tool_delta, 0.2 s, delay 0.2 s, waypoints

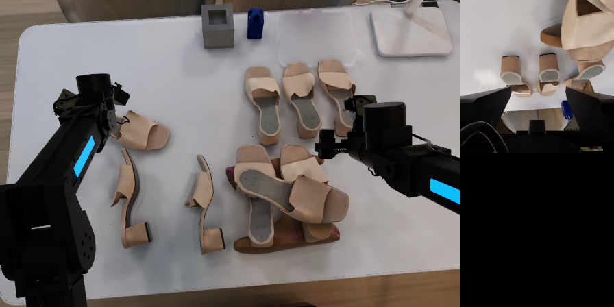R 249 655 258, -6 85 52, -100 -5 -3, 75. L -314 724 343, -33 84 43, -45 26 -85, 81. Camera 804, 0 95 32, 100 0 0

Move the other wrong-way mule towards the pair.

R530414429498501497501 L499507505497498498501
